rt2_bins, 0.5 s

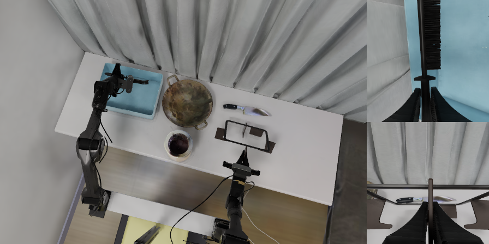R 342 -306 207, 99 -3 -15, -3 -100 0, 4. L 581 344 164, 60 0 -80, -80 0 -60, 11. Camera 77 -96 1484, 26 7 -96, 24 -97 0

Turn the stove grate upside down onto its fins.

0 117 129 110 129 153 128 255 128 128 128 128 128 128 240
